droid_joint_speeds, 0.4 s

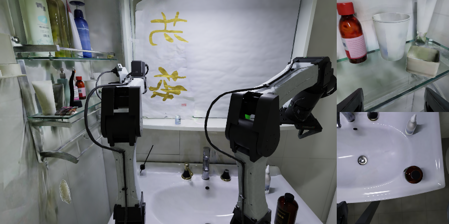R joints -54 78 97 -91 -21 -48, 194 -326 418, 46 -1 -89, -6 -100 -1, 98. L joints 5 89 91 -18 -55 -12, 406 340 530, 47 87 -16, 88 -48 -2, 60. Camera -402 19 665, 96 7 -28, 7 -100 -1

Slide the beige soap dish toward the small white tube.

[0.00, 0.00, 0.00, 0.00, 0.00, 0.00, 0.00, 0.26, 0.01, 0.14, -0.17, 0.89, 0.11, 0.31]
